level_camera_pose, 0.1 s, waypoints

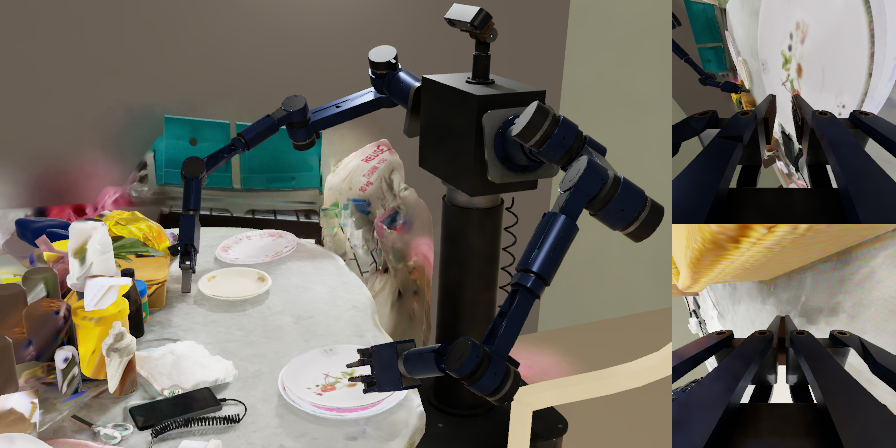R -378 823 1793, 0 77 -64, 0 64 77, 0. L 37 755 1265, -47 51 72, 14 85 -51, 17. Camera 851, 0 34 94, 100 0 0
R406706698500577436500564577000 L509689566453551572514585449017

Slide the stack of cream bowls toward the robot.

R406707697500577436500564577000 L510689565454554571517583447018
